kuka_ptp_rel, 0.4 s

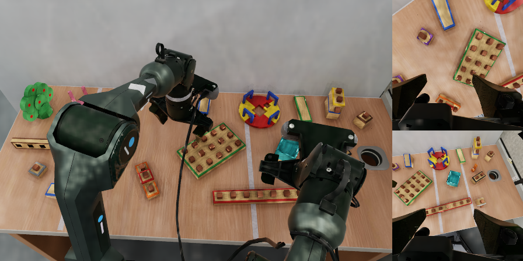R joints -27 50 -39 6 59 -18, 186 -217 158, 44 -8 -89, -18 -98 0, 100. L joints -21 107 -77 1 63 8, 348 32 78, 6 -1 -100, -47 -88 -2, 99. Camera -112 -31 712, 58 3 -81, 6 -100 0

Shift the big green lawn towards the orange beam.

L: PTP_REL {A1 -5.08, A2 2.02, A3 -1.37, A4 -0.28, A5 -0.52, A6 4.53}
L: GRIP(99.8)
